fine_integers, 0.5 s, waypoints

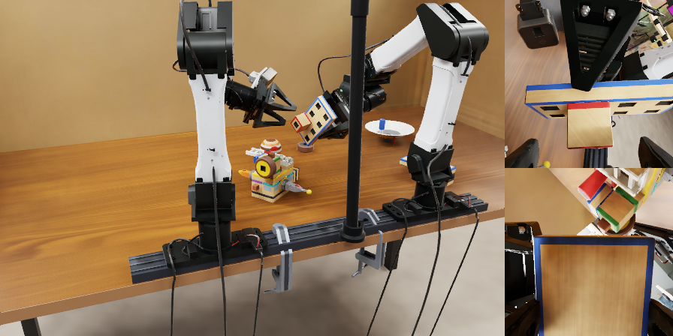R 208 -61 177, -12 95 -29, -69 -29 -66, 63. L 224 12 206, -26 -89 -37, -68 -10 72, 62. Camera -722 420 517, 87 -30 -40, -33 -95 -1
20771,-6085,17726,-18053,6339,6406,6326,22405,1175,20600,17387,-9043,2601,6231

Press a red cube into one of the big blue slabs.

20765,-6084,17721,-18055,6340,6409,2270,21092,-329,19425,17641,-8887,2054,6364
